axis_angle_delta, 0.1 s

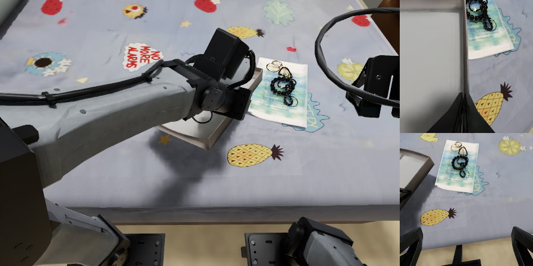R 190 -252 339, 61 -12 -79, -12 -99 5, 98. L 320 -84 148, 42 -51 -75, -53 -81 25, 3. Camera -1 20 559, 50 -1 -87, -1 -100 1

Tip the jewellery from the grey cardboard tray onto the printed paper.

left position: -0.5 2.9 -1.1; rotation: 0.60 -0.73 -0.34 7.4; gripper: 0.0
